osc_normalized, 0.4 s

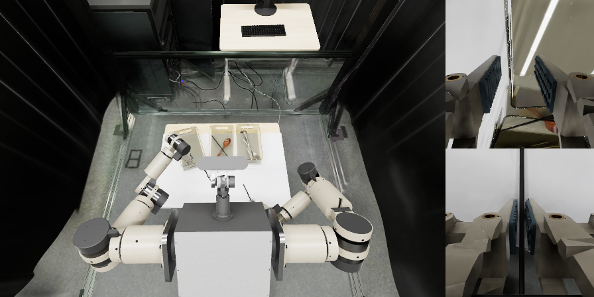R 269 -163 17, 62 25 -74, 38 -92 0, 7. L 495 184 101, 9 -19 -98, 96 29 4, 31. Camera -92 -6 1303, 48 1 -87, 0 -100 -1

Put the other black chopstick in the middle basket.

[0.003, -0.001, -0.014, 0.001, 0.001, -0.001, 1.00, 0.000, 0.000, 0.000, 0.000, 0.000, 0.000, 0.15]
